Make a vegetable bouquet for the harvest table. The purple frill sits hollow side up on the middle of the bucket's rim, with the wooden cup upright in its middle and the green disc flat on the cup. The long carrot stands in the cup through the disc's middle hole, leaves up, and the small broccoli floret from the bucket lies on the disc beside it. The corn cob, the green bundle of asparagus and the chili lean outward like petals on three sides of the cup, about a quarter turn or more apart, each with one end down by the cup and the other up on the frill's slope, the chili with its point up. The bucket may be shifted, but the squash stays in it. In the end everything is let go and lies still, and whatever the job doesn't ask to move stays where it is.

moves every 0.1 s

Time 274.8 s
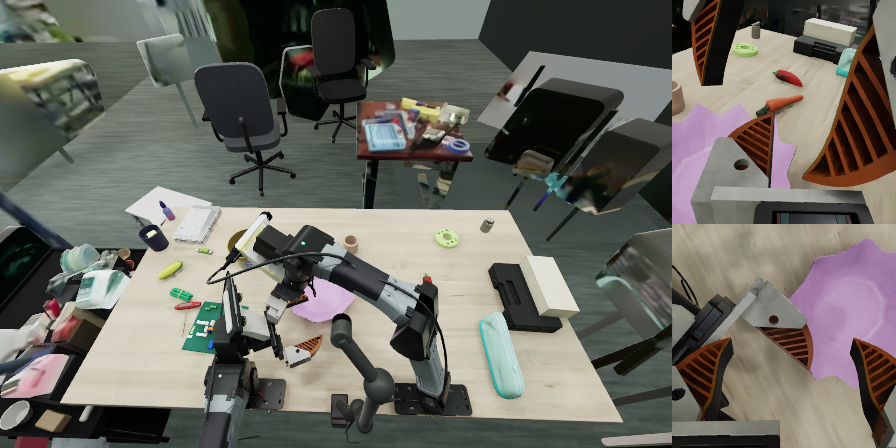C549 R473668335477597512541498591109 L486676323592505538538493408108

R510493503501502501500 L492500508498498502500
R520486506501504503500 L484499516496496504500
R530478511501506505500 L481495518497496505500
R536465515501508509500 L483483515504499507500
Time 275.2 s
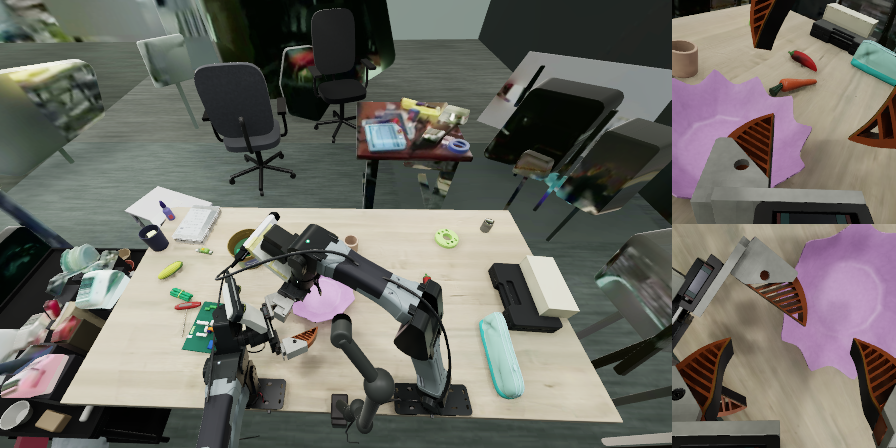C549 R479669337480597512545498589109 L481681329589515543545478413108

R536459514502508511500 L486479512509502507500
R530475517497507510493 L484479515511502508500
R524493521492506509493 L483480518512501509500
R521508526489505508500 L481479521512500509500
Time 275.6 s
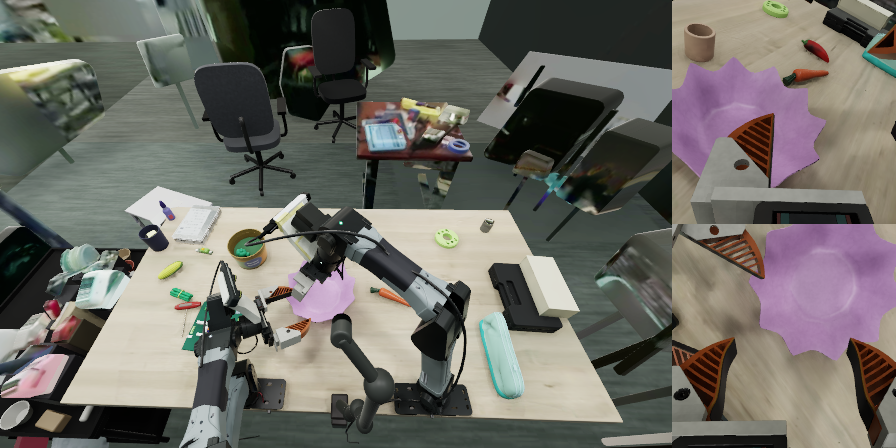C549 R491664345474596511556506583102 L476680333587522544548475416108

R511506517492502507500 L486480516513501508500
R506508516492501508482 L481482521510499509487
R505513519490501509482 L475484526506497510487
R508521524487503509491 L469485534505495512493
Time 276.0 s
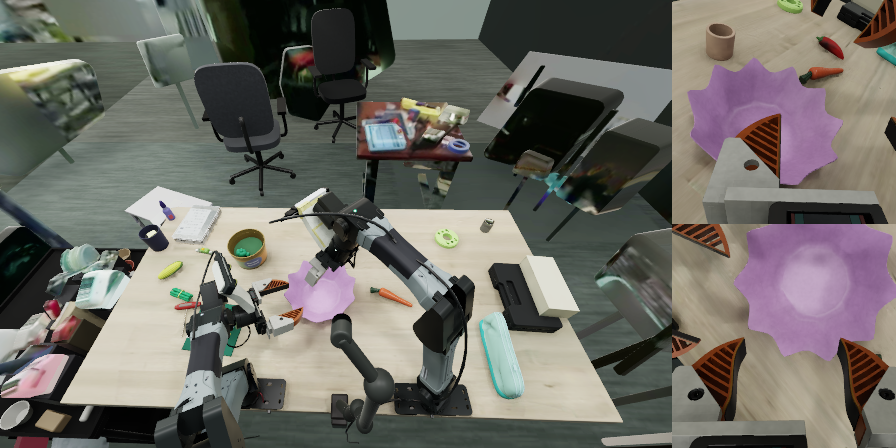C549 R496668352468595504561517577085 L470678339585528545552476418096

R506518519490502507500 L476488526506497510500
R505518516490502507482 L475489526504497510487
R506517517490502509482 L471489529501495510487
R509521523489503510491 L465489535499494512494
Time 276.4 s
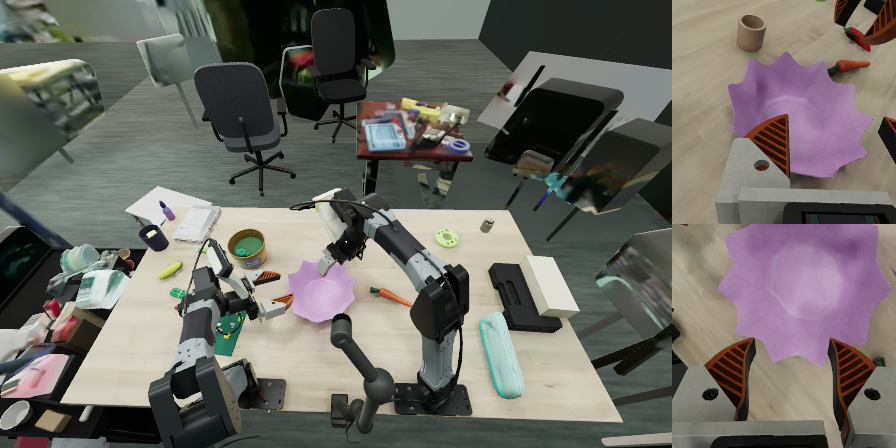C549 R501675359463593496565529570067 L463678348580537548557478421083

R508517519491502508500 L473490526500495509500
R508518517491502508482 L472491527499495509487
R509517517491502509482 L470492529498494510487
R511521520489503510492 L464490535496493511494
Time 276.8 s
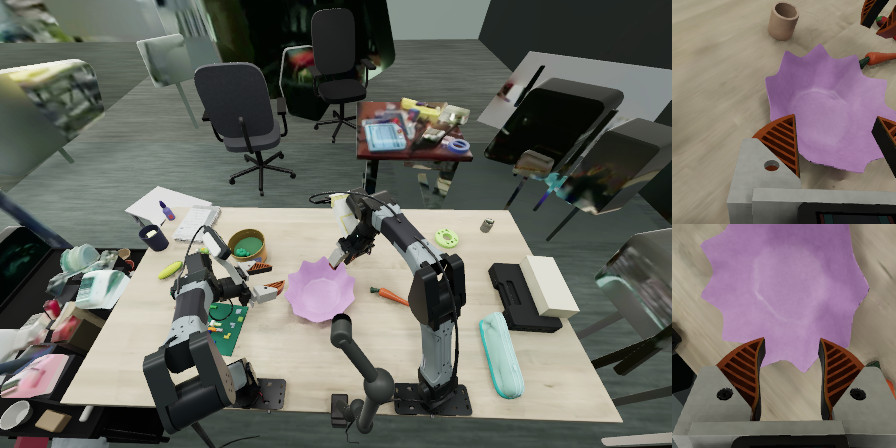C549 R507682365457589488568541561050 L455678356574546549563480425071

R509517517491503508500 L472491526497494508500
R509517517491503508500 L471492527496493508487
R511515517492504509500 L468493529495492508487
R512517521491504511500 L463492535494491509494
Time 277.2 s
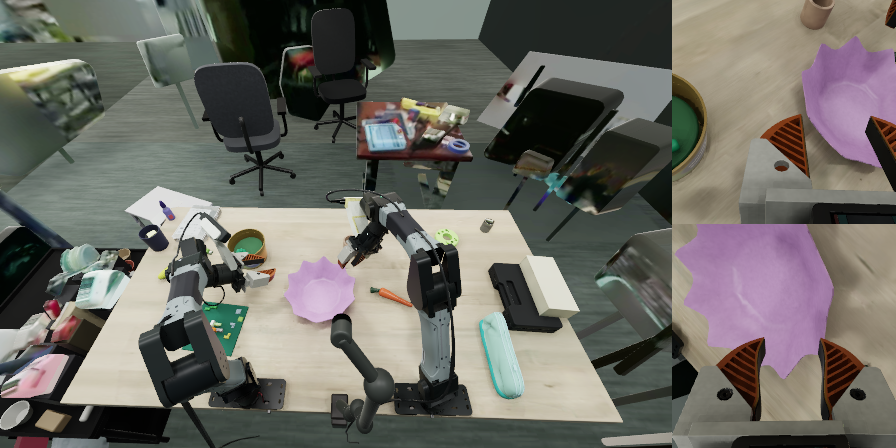C549 R513691370451585480570551551050 L448678365566556550568482429059

R509511517494503509500 L471493525496492506500
R506510515495503509500 L471493525495492506487
R502509513497503509500 L468492528494492507487
R501513512495503509500 L462492536494491509494
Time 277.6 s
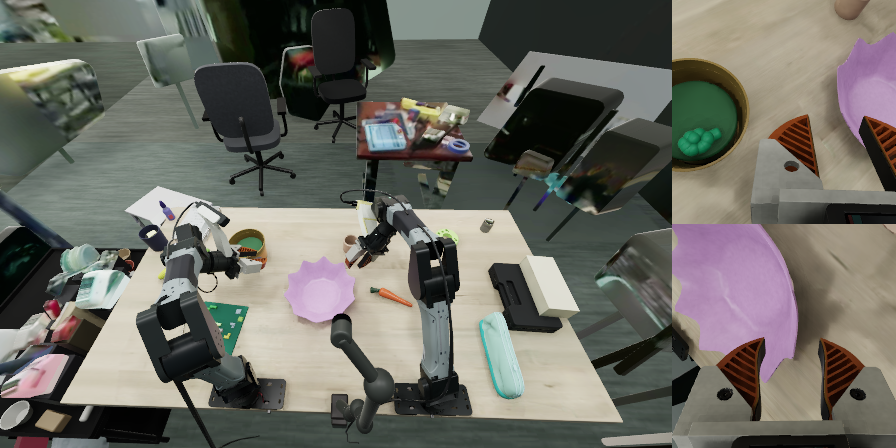C549 R518698373446581476570559541050 L439678373559564549574483435046

R500510509496502508500 L471493526496492507500
R499504509499501506500 L471494525495492507488
R496495507502500505500 L469494528494492507488
R494492506503499505500 L463494535494491508494
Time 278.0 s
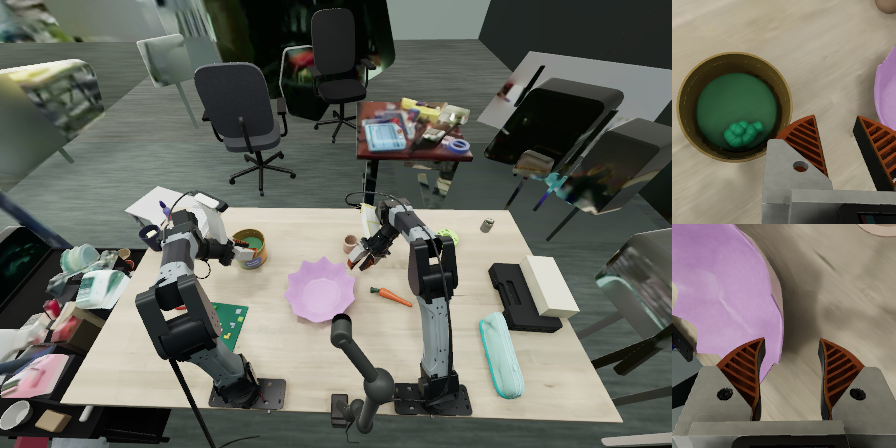C549 R519701374443578473569563536050 L431678382550572548579485441035

R494492506503499505500 L473495526495492506500
R494493506504499504500 L473496525495492507500
R495494505503499503500 L470495528494492508500
R497495504503499502500 L465496535494491509500
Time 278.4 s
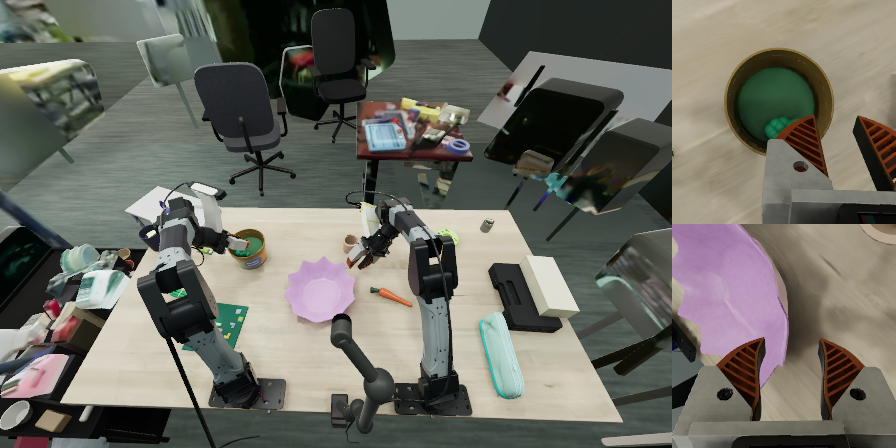C549 R518700375441577474567564537050 L422679390540579546585487448035

R498496504 L474497527495493507500
R499499502 L475499526495493507500
L474498526495493507500
L473499529496493508500
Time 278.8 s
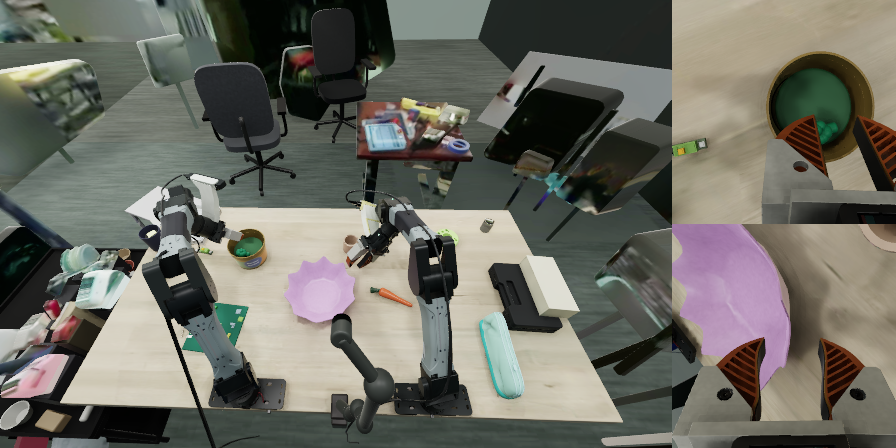C549 R518700375441577475566564539050 L414680398531585542588490454035

L476501524496493507500
L484499517497495505500
L487499515498495504500
L489500514499496504500
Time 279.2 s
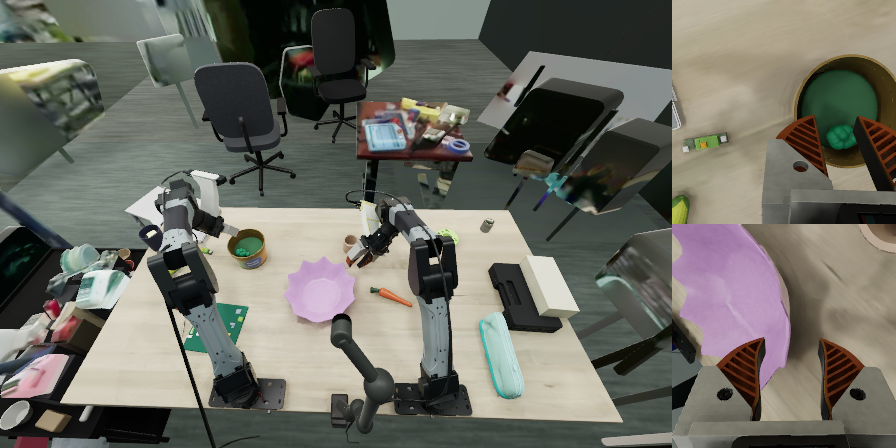C549 R518700376441577475566564539050 L409682403525589539591493458035

L490501514499496503500
L492502512499497502500
L493501511499497502500
L493500511499497502500
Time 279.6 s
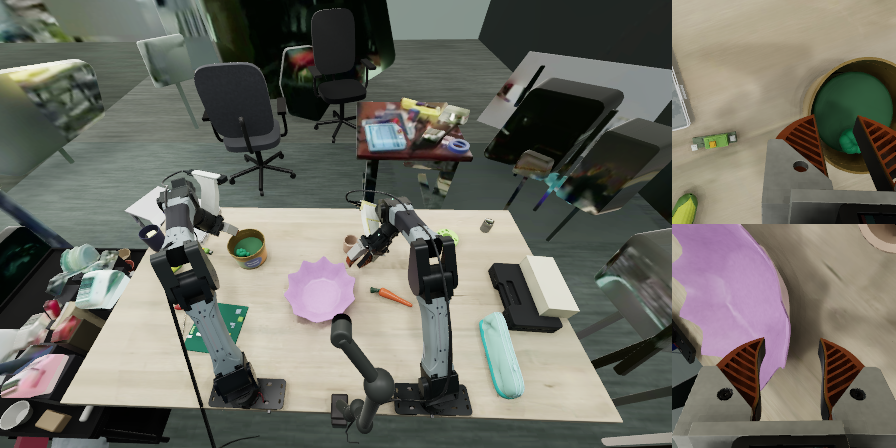C549 R518700376441577475566564539050 L406685405522590537592494461035

L494500511500497503500
L493500512500497503500
L495499510500497502500
L496497509
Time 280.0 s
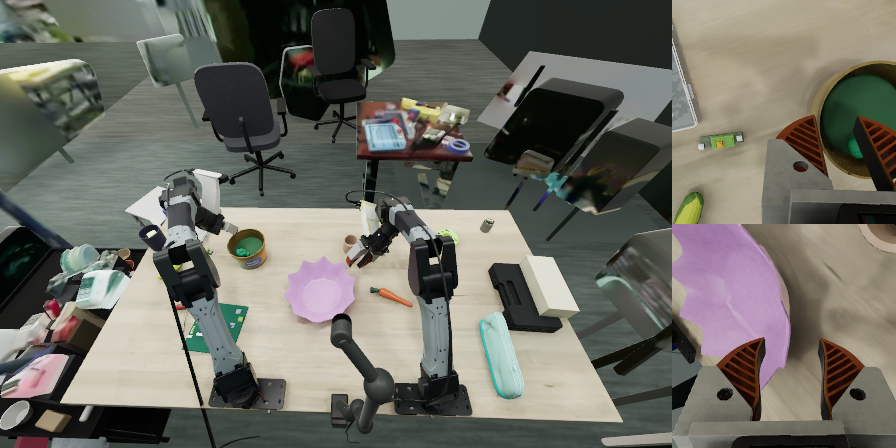C549 R518700376441577475566564539050 L405686406519591536592496462035

L498496506
L499495506
L500495506
L500495506
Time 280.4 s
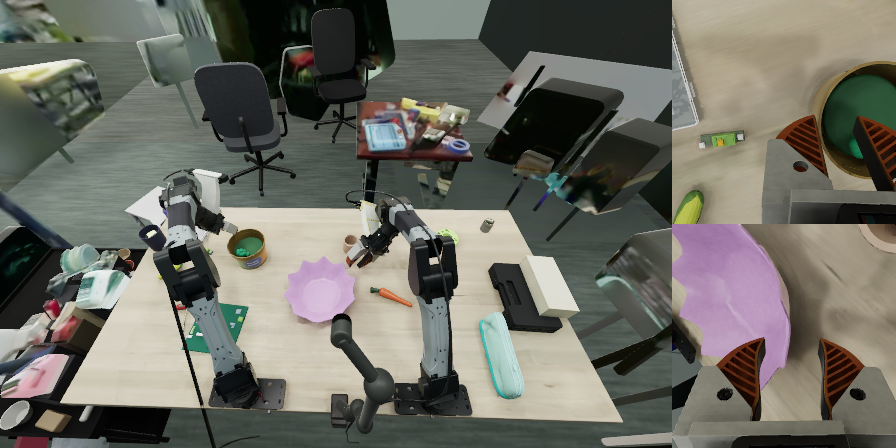C549 R518700376441577475566564539050 L405686407518591536593496463035

L500496505
L500498503
hold
hold
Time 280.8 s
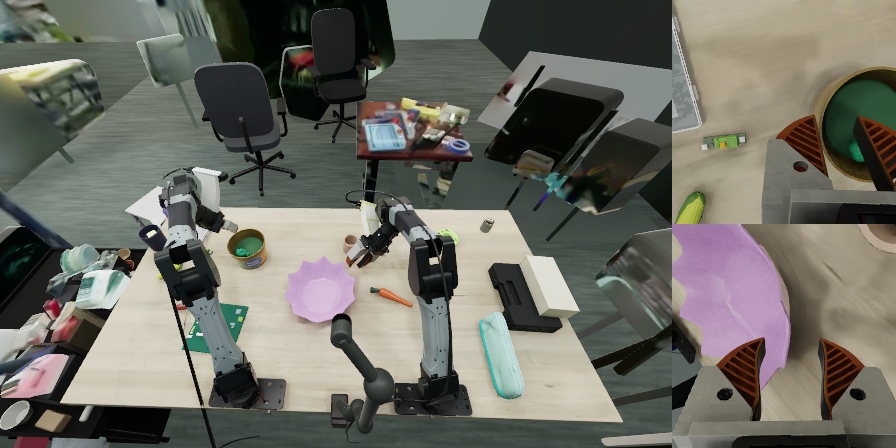C549 R518700376441577475566564539050 L405685408518591537593497464035

hold
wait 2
R496508497496498499500 L500510500497500498500
R490516494493495498500 L499520500493500496500
R487523492491494498500 L499527500492500495500
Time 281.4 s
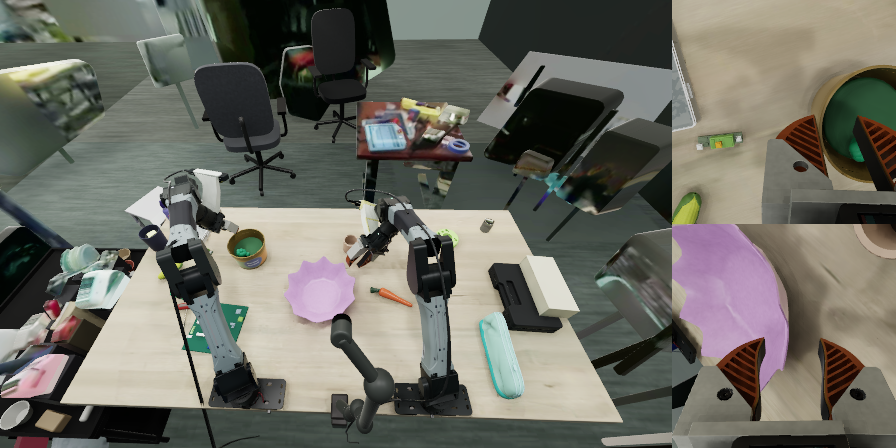C549 R517701376441576473566564538050 L405688408520592533593493464035

R484527488491492498500 L499528501493500496500
R485522487493493498500 L499520500495500497500
R486515490496495499500 L499512501
R489511492498496500500 L499508501
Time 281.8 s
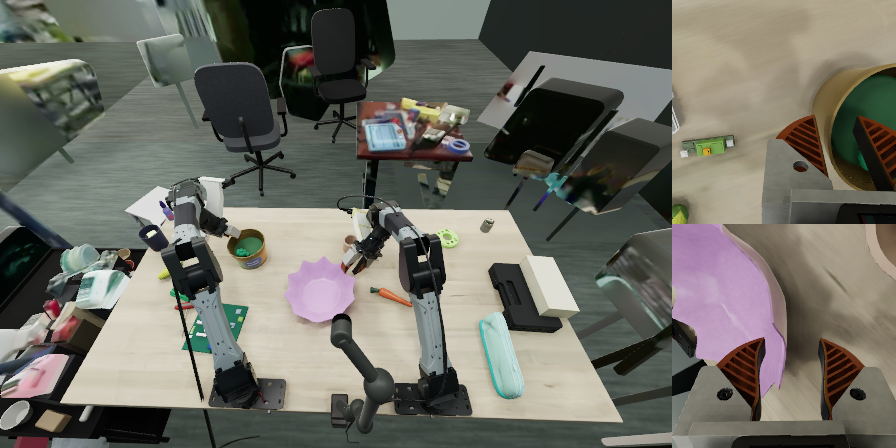C549 R513707374444575465566566537050 L405696408523594526593488465035

R490511493499497500500 L499508501
R490513492 L500511499
R492513490497498499500 L502511496
R493513487495499499500 L502511495
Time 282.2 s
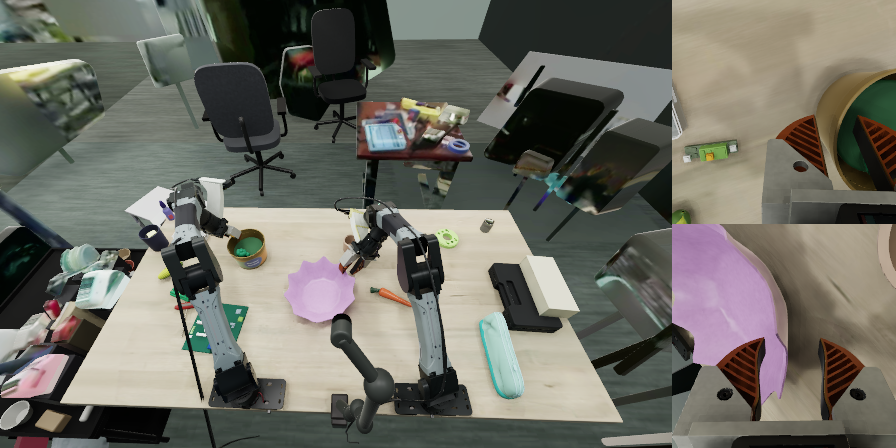C549 R512708374444576466565565539050 L404697409522594528593489465035

R493513487495499499500 L501511496
R493514487495499499500 L502512495
R493512487495499499500 L502509495
R494510488495500499500 L502505495
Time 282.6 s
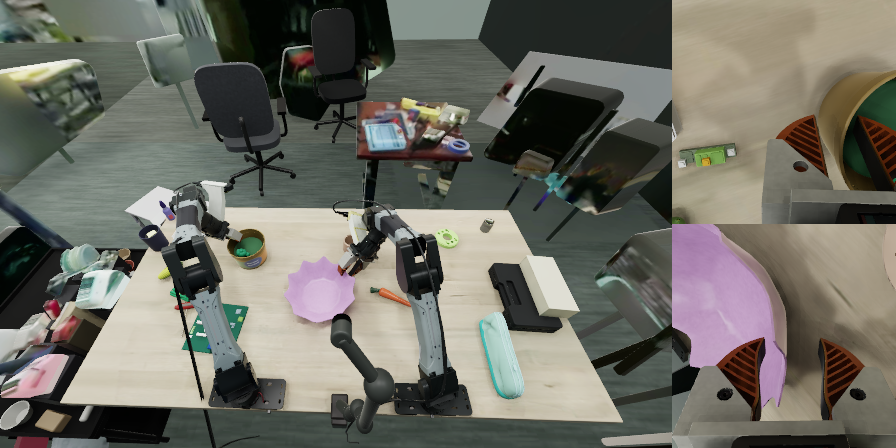C549 R511710373444576466565565539050 L404701408523594526593488465035

R495508489495500499500 L501501496
R496507490496500499500 L501499497
R496506491496499500500 L501499497
R496506490496499500500 L501497497
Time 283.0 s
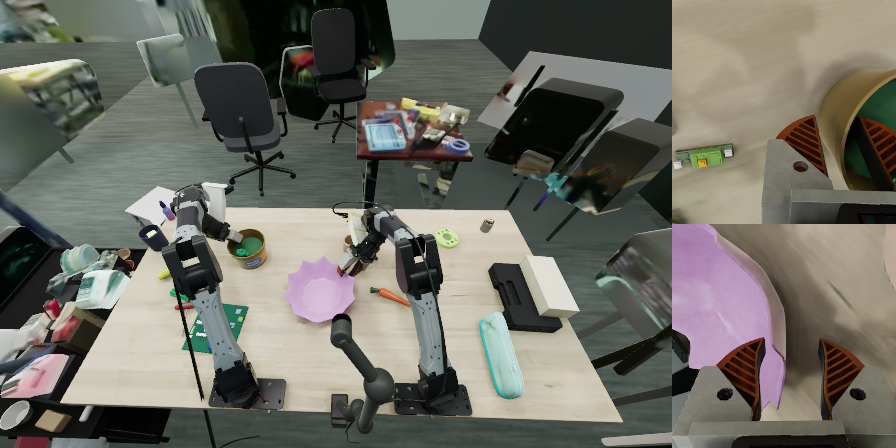C549 R510711373444576465565565538050 L405702408523594526593487465035

R496505492497499500500 L500494499
R497504493497500500500 L500492500
R498502497 L500490501
R500501499 L500491501
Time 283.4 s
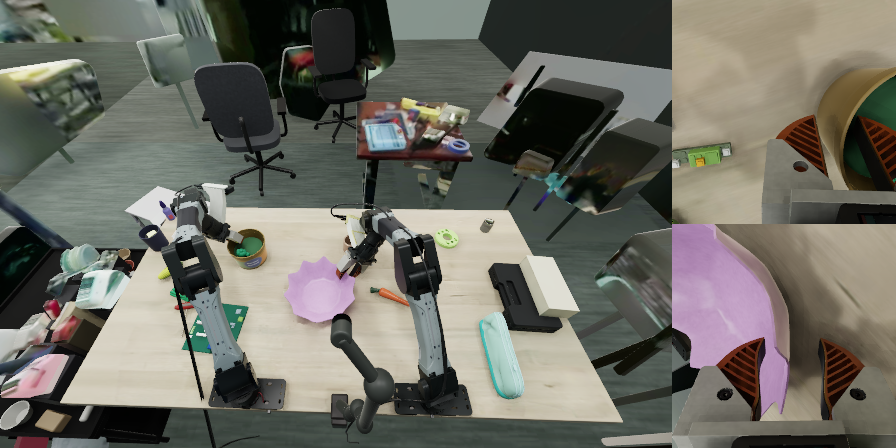C549 R509712371445575463565566537050 L405702407523594525593487465035

L500494501
L501498501
hold
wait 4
R501500500500500500492 L500501500500500500492
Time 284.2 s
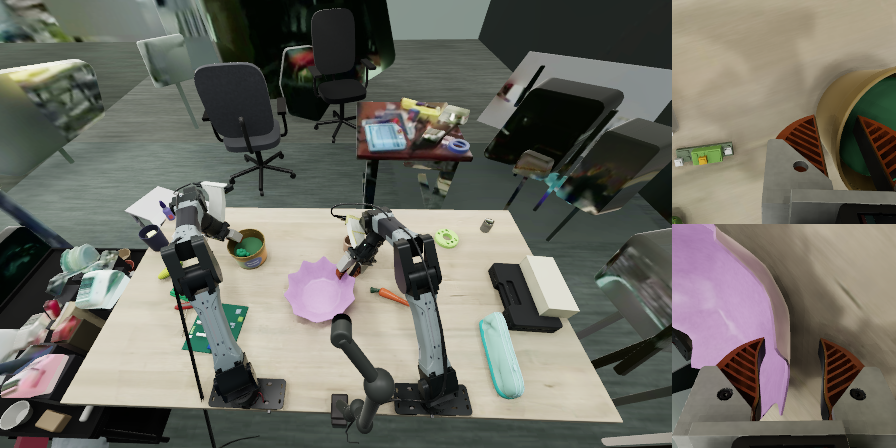C549 R509712371445575463565567537048 L405701408523594527593488465033

R501500501500500500492 L500501500500500500492
R501500501500500500484 L500501500500500500484
R500500501500500500484 L500500500500500500484
R500500501501500500484 L500500500500500500487
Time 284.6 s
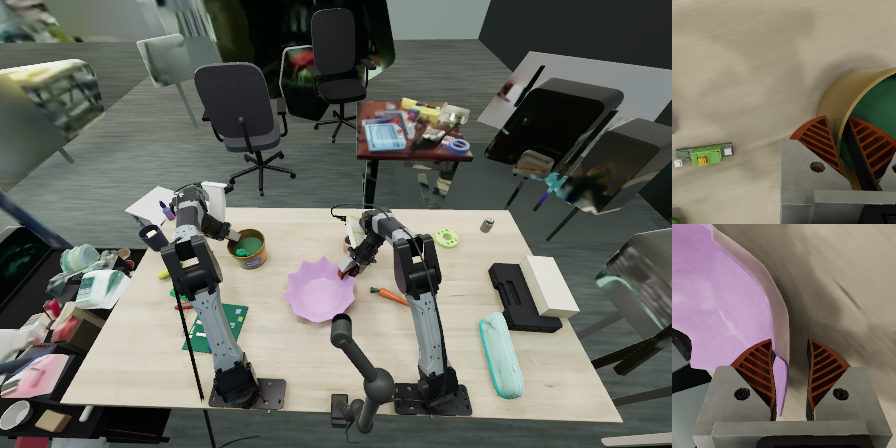C549 R509712371445574463565567537026 L405701408523594527593488465012

R500499502501500500484 L500500500500500500490
R501499501500500500486 L500500500500500500492
R500499501500500500489 L500500500500500500495
R500500502501500500492 L499500500500500500495
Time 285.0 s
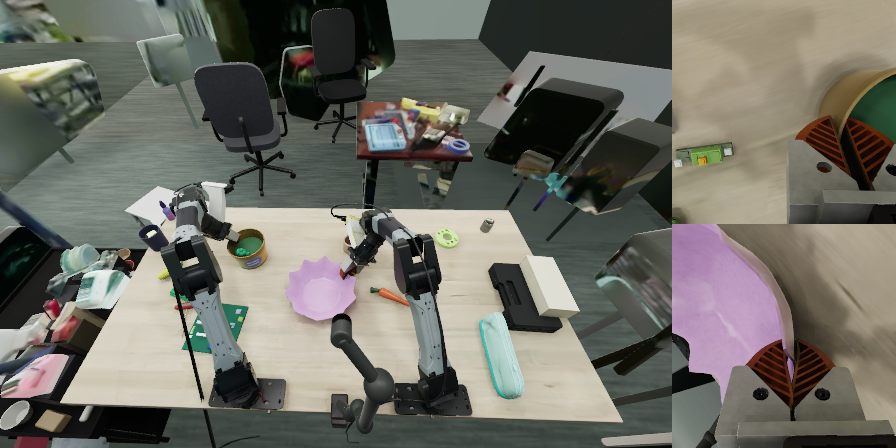C549 R509712370444574463564567536005 L405701408523594527593488465006

R501500502501500499495 L500499500500500500495
R502501502
R502501501
R502491502503500499496 L500489500502500501495
R502481502505500500496 L500478500504500502495
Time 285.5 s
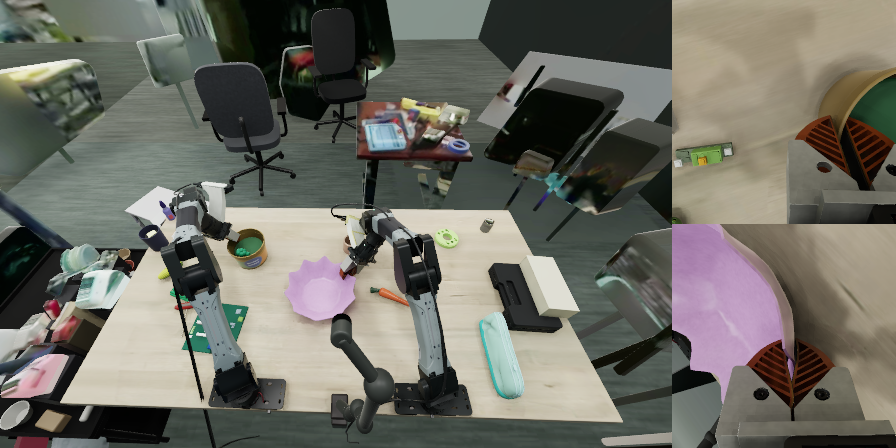C549 R509712370444574462564568536005 L405701408523594527593488465006

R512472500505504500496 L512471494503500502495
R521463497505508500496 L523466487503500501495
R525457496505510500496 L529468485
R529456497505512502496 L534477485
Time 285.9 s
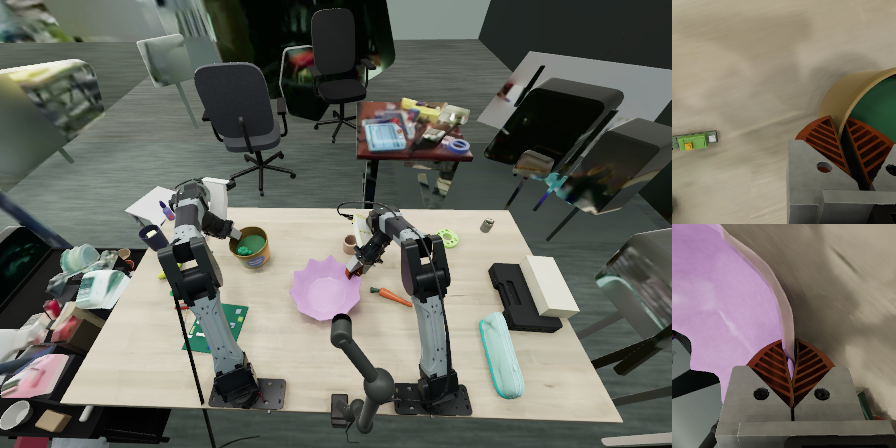C549 R515707368444575466568566532005 L411692403522593529592489463003

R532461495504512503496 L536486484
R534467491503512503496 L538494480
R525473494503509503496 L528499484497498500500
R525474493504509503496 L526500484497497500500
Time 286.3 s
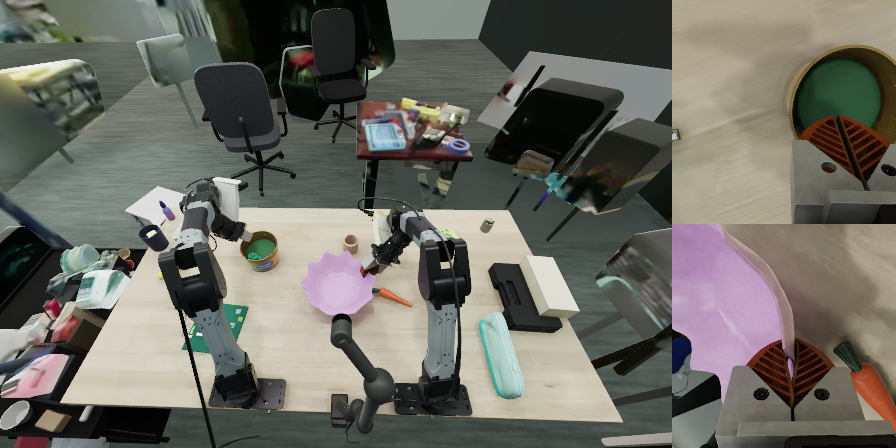C549 R526701366440576473572565523005 L424688398524592530592489462000

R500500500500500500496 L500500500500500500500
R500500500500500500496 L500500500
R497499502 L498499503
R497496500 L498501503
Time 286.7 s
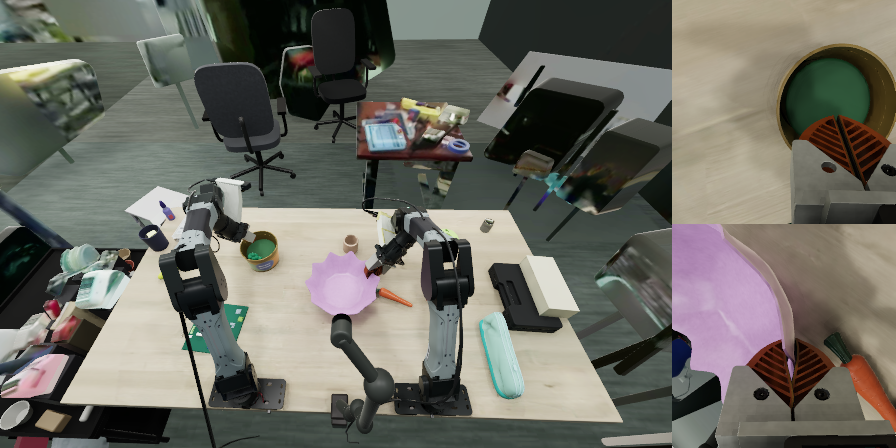C549 R529702366441576473574564522005 L426688397524592530592489461000

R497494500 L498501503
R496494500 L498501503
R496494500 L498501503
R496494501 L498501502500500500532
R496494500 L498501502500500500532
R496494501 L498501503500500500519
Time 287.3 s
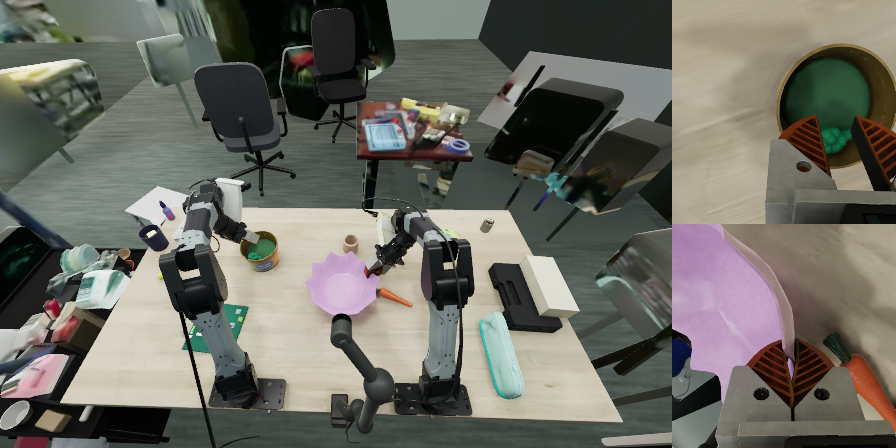C549 R529702366441576473574564522005 L426688397524592530592489461031

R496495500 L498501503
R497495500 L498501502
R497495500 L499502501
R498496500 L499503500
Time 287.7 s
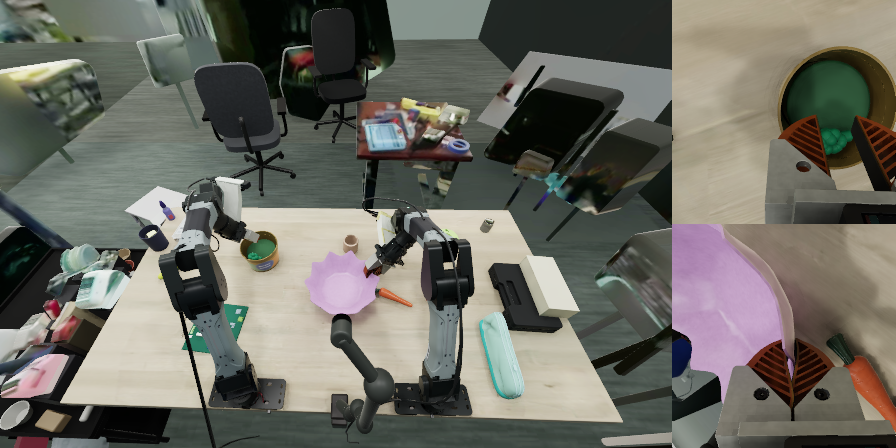C549 R528702366440576473573565522005 L426687397524592531592489461032

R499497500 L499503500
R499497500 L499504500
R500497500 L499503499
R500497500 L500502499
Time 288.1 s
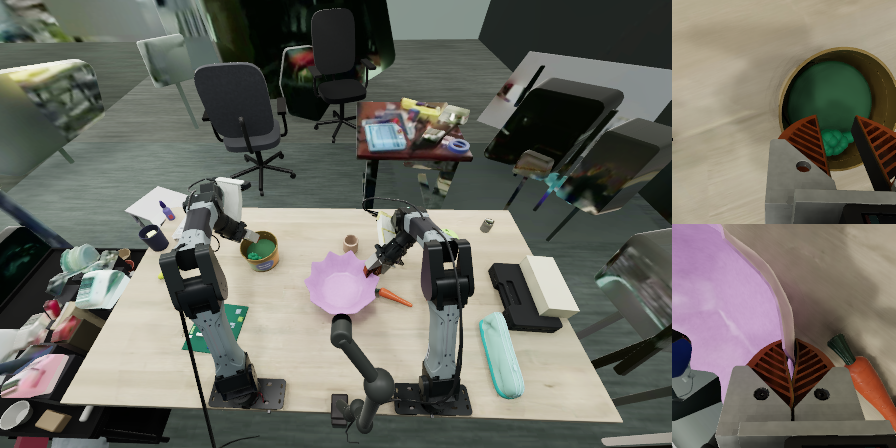C549 R528702366440575473573565521005 L426688397524592530592489461032

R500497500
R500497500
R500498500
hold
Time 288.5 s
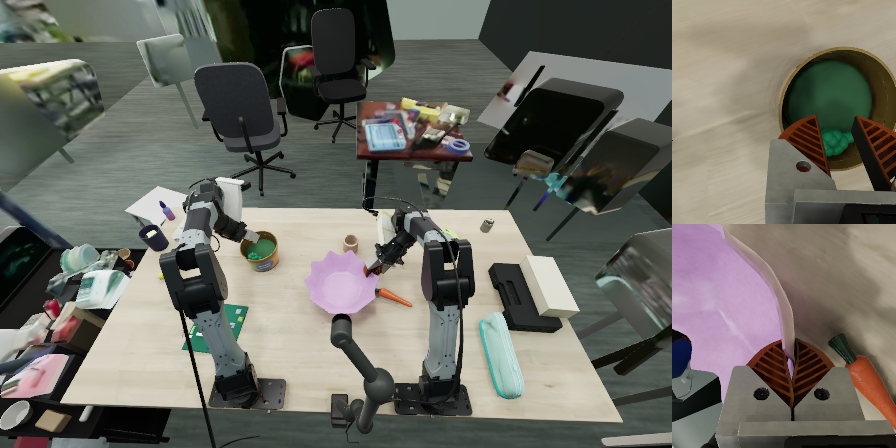C549 R528701366440576474572565522005 L426688397524592530592489461032

hold
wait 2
R508489498500504500496 L493500505
R516477496500507500496 L487499510499500500500
R529474493501511500496 L484501513499500501500
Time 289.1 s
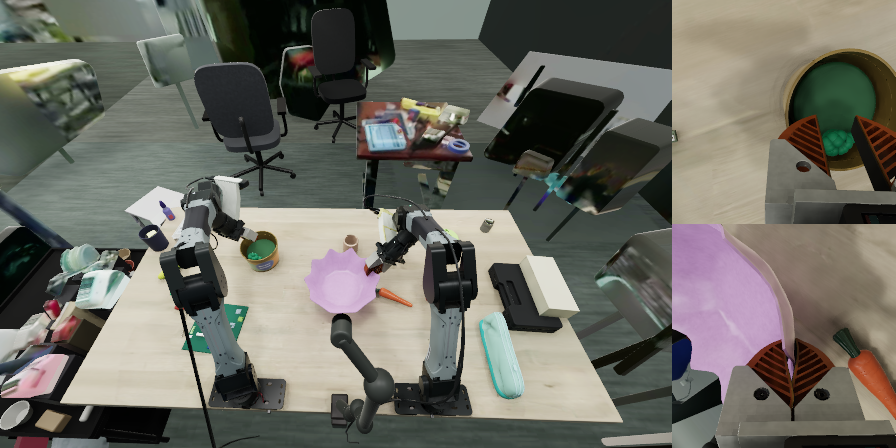C549 R529697366439576477573565522005 L423687399524593529592488462032

R539478491499513500496 L485503513499500501500
R541487490497513500496 L489503511498500501500
R541495489496512501496 L489506510
R541499486497511501496 L489509509499499501500
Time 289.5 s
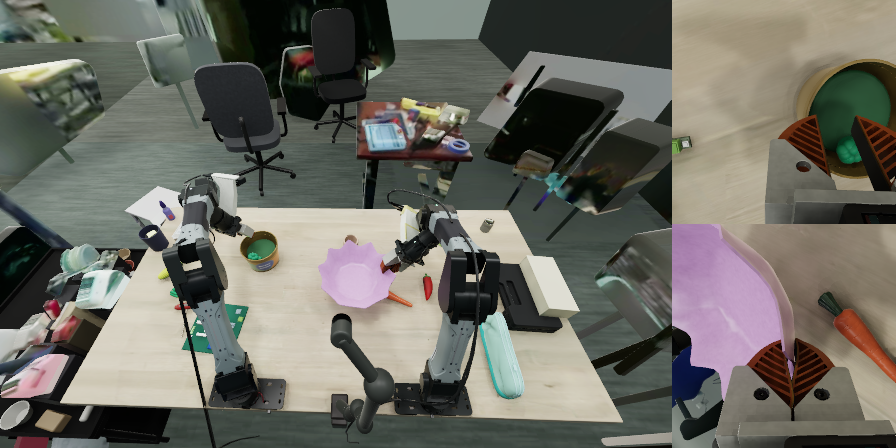C549 R542690363436576487575565512005 L420688403524593528592488462032

R541499486498510501496 L490512506
R542499487499510501496 L492515504
R542501487500510501496 L494516504
R541504486499509501496 L495517504
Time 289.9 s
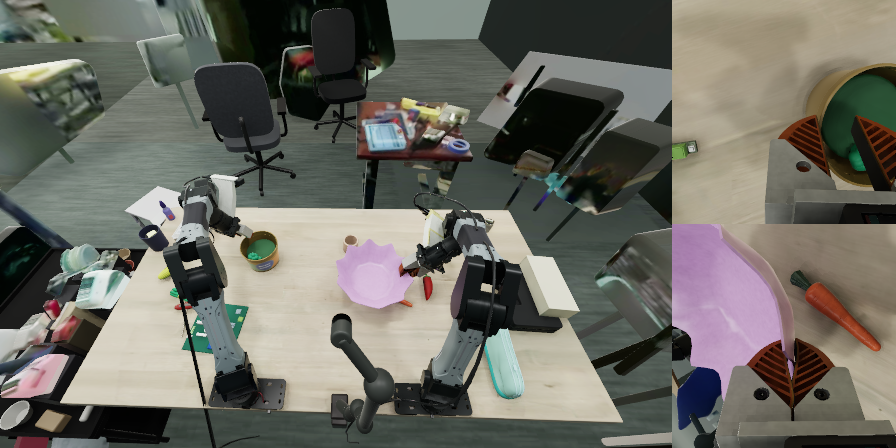C549 R555689359434575496575566501005 L418691405524593529592488463032

R540508486499509501496 L497520501
R536510487499507500496 L498523496496500501500
R532511487499506500496 L499524494495500500500
R527511489499505500496 L499523495496500500500
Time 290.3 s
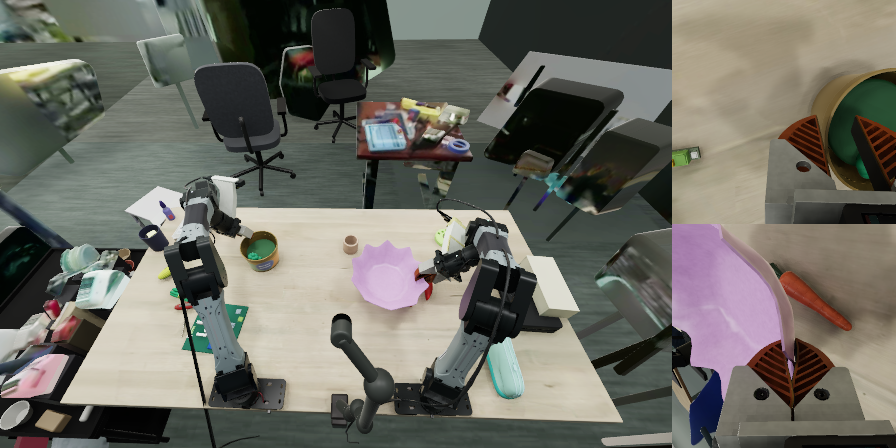C549 R566690356433574503574567493005 L417694406523593529592489462032

R519509491 L499520495497499500500
R514511492499502499496 L499519494496499500500
R512513493499502499496 L499518494496499500500
R512515493 L499517495497499501500
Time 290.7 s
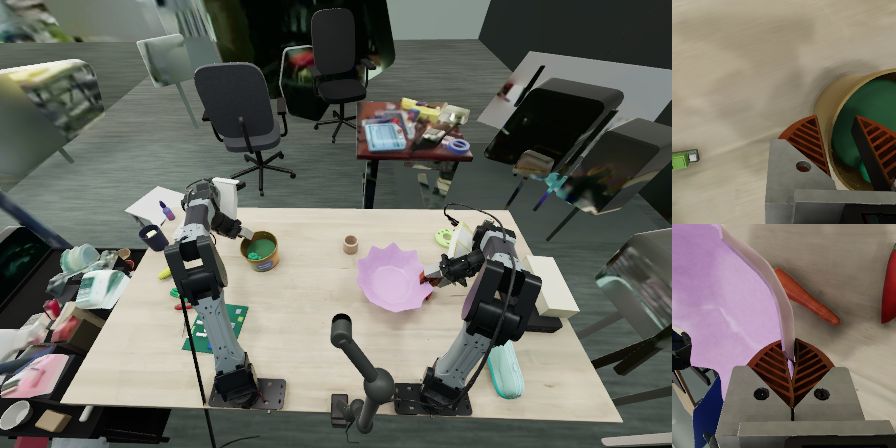C549 R569692354433574505574567491005 L417695406523593529592489462032

R512514494499502500496 L499518495497499501500
R511514494498502500496 L500517494496499500500
R510514493498502500496 L499515494497499500500
R510514494498502500496 L499515495497499501500
